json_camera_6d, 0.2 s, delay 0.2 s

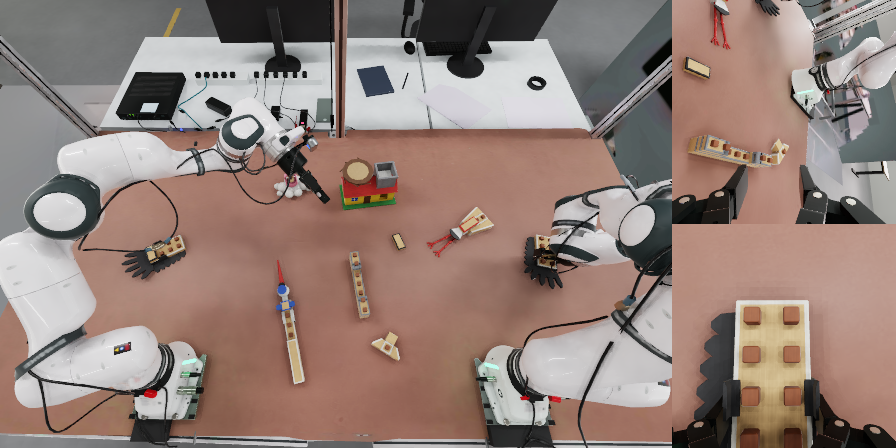R 776 127 1074, 10 20 97, 96 22 -15, 71. L -34 -75 869, 66 74 14, 10 9 -99, 46. Camera 1046, -1 -44 -90
{"right": {"position": [0.776, 0.127, 1.074], "rotation": [0.245, -0.954, 0.174, 0.964, 0.221, -0.148], "gripper": 0.071}, "left": {"position": [-0.034, -0.075, 0.869], "rotation": [0.748, -0.663, 0.015, 0.103, 0.094, -0.990], "gripper": 0.046}}

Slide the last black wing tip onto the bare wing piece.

{"right": {"position": [0.776, 0.118, 1.088], "rotation": [0.252, -0.955, 0.158, 0.964, 0.234, -0.125], "gripper": 0.032}, "left": {"position": [-0.034, -0.074, 0.869], "rotation": [0.749, -0.662, 0.013, 0.101, 0.095, -0.990], "gripper": 0.047}}
